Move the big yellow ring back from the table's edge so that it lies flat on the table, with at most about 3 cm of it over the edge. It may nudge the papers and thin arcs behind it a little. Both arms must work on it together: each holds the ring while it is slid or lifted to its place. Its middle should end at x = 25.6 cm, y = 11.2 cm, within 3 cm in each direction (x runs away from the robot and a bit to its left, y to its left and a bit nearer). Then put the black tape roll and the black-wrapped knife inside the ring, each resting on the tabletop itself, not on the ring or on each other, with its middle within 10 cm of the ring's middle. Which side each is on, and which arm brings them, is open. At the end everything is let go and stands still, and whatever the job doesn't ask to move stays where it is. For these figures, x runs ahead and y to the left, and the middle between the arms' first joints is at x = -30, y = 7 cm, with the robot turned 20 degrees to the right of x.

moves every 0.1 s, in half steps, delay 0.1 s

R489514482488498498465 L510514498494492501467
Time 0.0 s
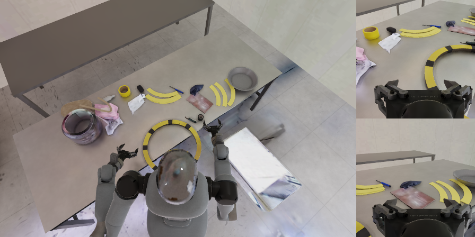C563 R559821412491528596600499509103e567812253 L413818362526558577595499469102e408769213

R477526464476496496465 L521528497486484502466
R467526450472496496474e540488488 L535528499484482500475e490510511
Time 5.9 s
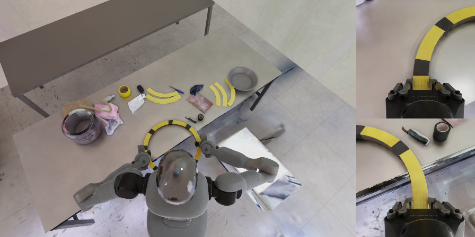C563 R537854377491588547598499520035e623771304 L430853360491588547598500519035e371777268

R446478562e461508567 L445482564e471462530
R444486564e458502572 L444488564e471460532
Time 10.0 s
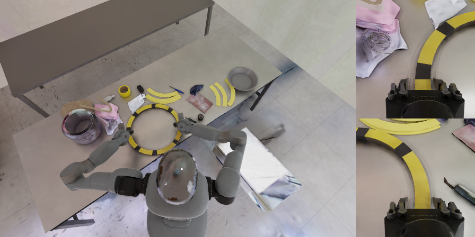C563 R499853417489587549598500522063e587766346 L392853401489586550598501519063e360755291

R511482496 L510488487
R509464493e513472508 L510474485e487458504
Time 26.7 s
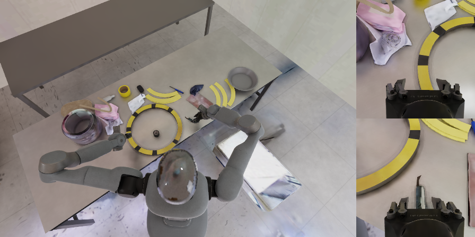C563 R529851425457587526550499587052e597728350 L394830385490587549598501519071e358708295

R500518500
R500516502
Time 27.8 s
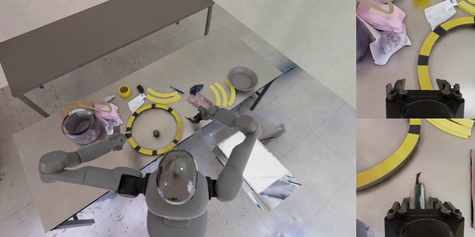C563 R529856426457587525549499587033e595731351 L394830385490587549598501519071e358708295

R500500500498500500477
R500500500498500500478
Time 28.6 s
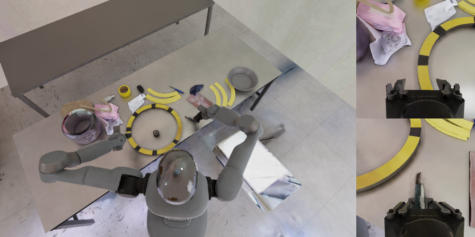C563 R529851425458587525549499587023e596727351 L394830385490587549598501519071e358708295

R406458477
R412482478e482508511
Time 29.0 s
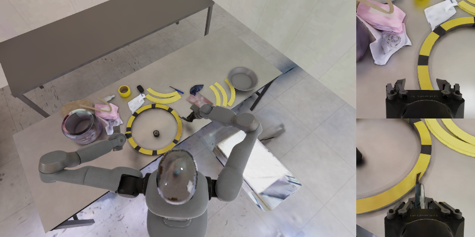C563 R514844422458587525549499587023e593725352 L394830385490587549598501519071e358708295

R444496485
R437498486
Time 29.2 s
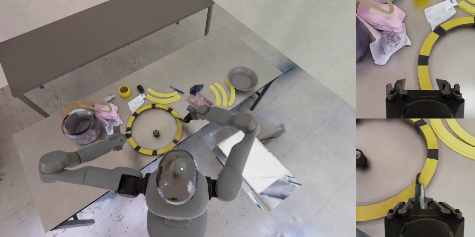C563 R509844420458587525549499587023e591726353 L394830385490587549598501519071e358708295

R419498477500496502490
R444498483
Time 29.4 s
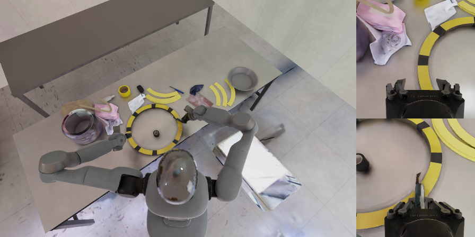C563 R503844419458587525549499587023e589726354 L394830385490587549598501519071e358708295

R448498486
R437498486
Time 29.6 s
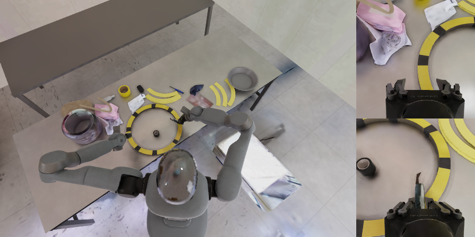C563 R498845417457587525548499588023e586727356 L394830385490587549598501519071e358708295

R418496479
R444496485
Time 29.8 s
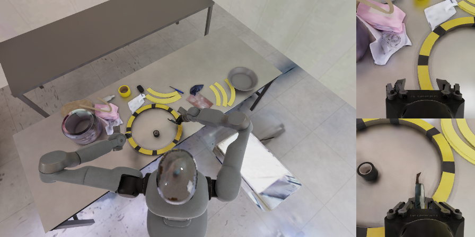C563 R491845416457587525548499588023e583728357 L394830385490587549598501519071e358708295

R448498486
R437500486
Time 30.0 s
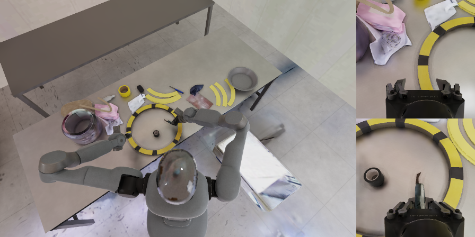C563 R486845415457587525548499588023e580729358 L394830385490587549598501519071e358708295

R420498480
R447496488
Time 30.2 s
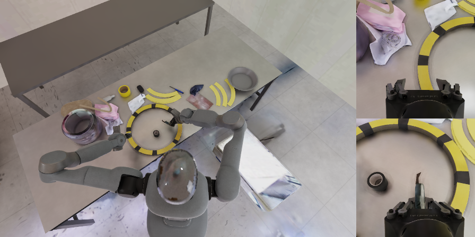C563 R479845413457587524548499588023e576730359 L394830385490587549598501519071e358708295

R462512494
R468524497
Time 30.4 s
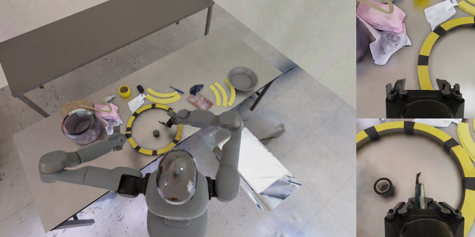C563 R475845411457587524548499588023e573732360 L394830385490587549598501519071e358708295

R463528490
R470520495
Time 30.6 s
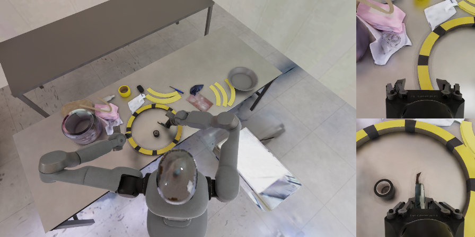C563 R471848410457587524548499588023e570734360 L394830385490587549598501519071e358708295

R476514500500498500490
R484508501
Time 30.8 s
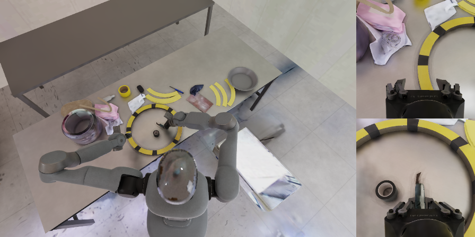C563 R469850410457587524547499588023e568736361 L394830385490587549598501519071e358708295

R493508503
R500514502
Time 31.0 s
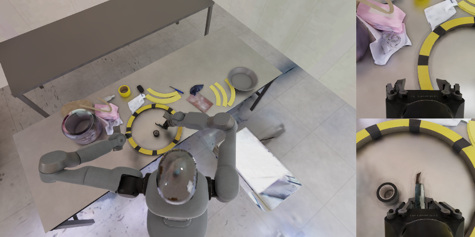C563 R467851410457587524547499588023e566737361 L394830385490587549598501519071e358708295

R498516502
R498514500
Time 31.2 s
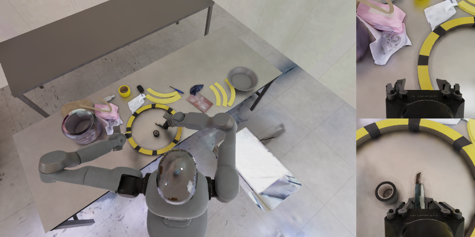C563 R467853410457587524547499588023e566737361 L394830385490587549598501519071e358708295

R500514502
R500512502
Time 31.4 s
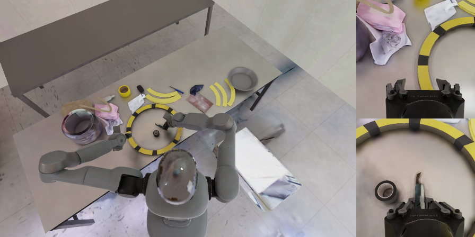C563 R467854410457587524547499588023e566738361 L394830385490587549598501519071e358708295

R498506502
hold
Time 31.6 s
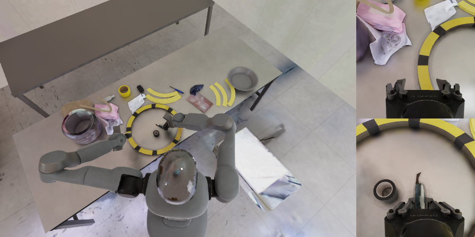C563 R467855410457587524547499588023e565739361 L394830385490587549598501519071e358708295

Re504508499
Re506508499
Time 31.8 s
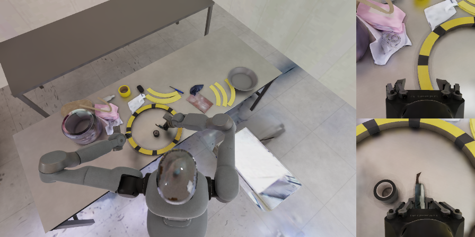C563 R467855410457587524547499588023e565739361 L394830385490587549598501519071e358708295

hold
hold
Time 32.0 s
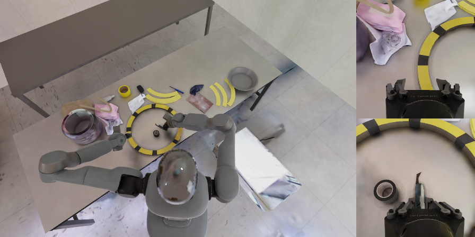C563 R467855410457587524547499588023e566740361 L394830385490587549598501519071e358708295

hold
R502498502500500500523
R502498502500500502523
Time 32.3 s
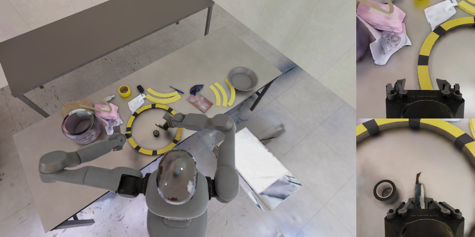C563 R467855410457587524547499588023e566740361 L394830385490587549598501519071e358708295

R502496500500500502520
R502496498500500500507
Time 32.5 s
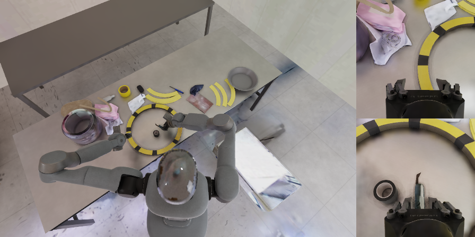C563 R467855410456587524547499588041e566740361 L394830385490587549598501519071e358708295

R507482493
R514466490
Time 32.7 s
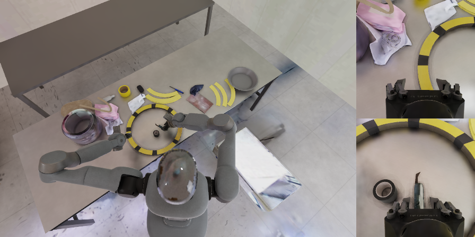C563 R468855410457587524547499588044e567740361 L394830385490587549598501519071e358708295

R536440489
R553424484
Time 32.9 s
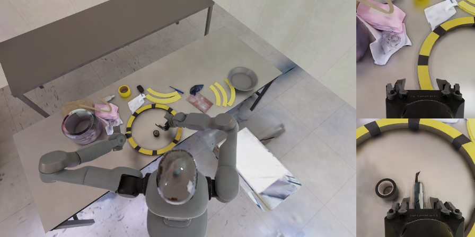C563 R470851409457587523547499588044e570737360 L394830385490587549598501519071e358708295

R569420488
R574426491
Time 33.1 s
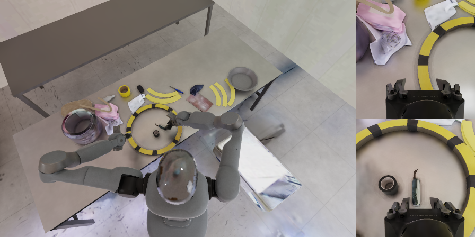C563 R476844408457587524547499588044e577731359 L394830385490587549598501519071e358708295

R562444493
R547460495
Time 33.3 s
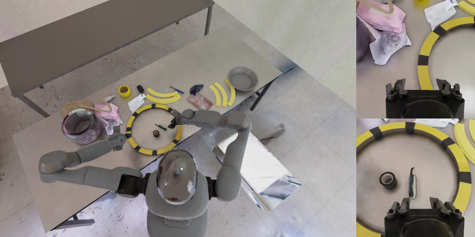C563 R484837407456587524547499588044e584726356 L394830385490587549598501519071e358708295

R523482493e509462493
R509494495e496472499
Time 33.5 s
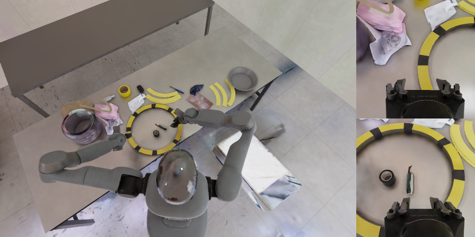C563 R487833407456587524547500588044e587723355 L394830385490587549598501519071e358708295

R501500496
R499500496
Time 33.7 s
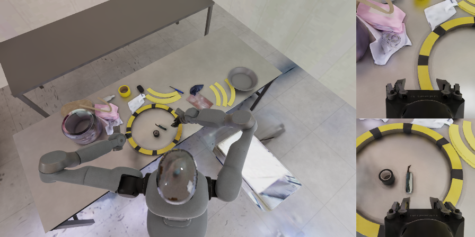C563 R488833407456587524547499588044e587720355 L394830385490587549598501519071e358708295

hold
hold
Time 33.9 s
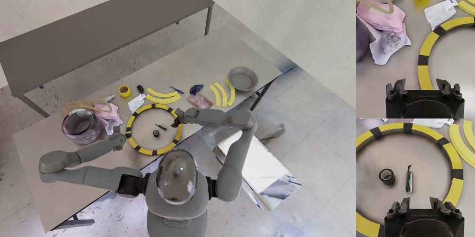C563 R488833407457587524547499588044e587720355 L394830385490587549598501519071e358708295

hold
hold
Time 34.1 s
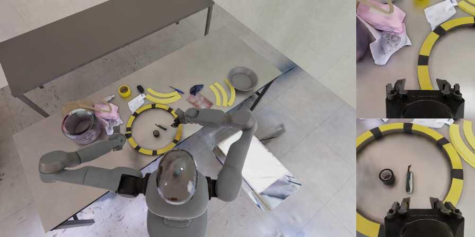C563 R488833407457587524547499588044e587720355 L394830385490587549598501519071e358708295

hold
hold
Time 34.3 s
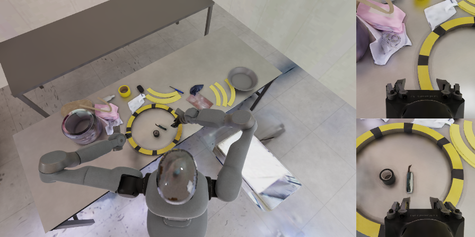C563 R488833407456587524547499588044e587720355 L394830385490587549598501519071e358708295

hold
hold
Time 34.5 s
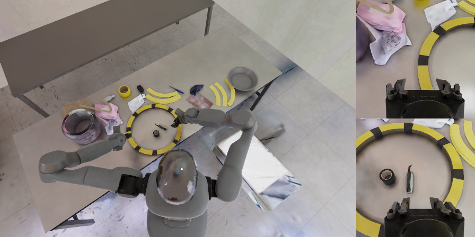C563 R488833407456587524547499588044e587720355 L394830385490587549598501519071e358708295

hold
hold
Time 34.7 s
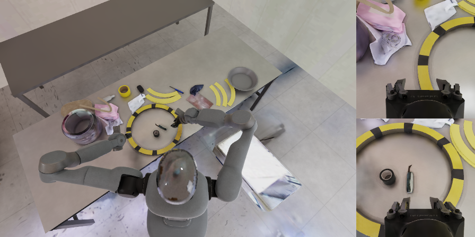C563 R488833407456587524547499588044e587720355 L394830385490587549598501519071e358708295

hold
hold
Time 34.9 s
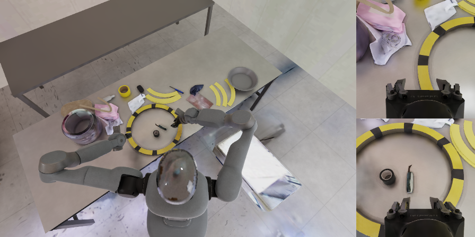C563 R488833407456587524547499588044e587720355 L394830385490587549598501519071e358708295

done
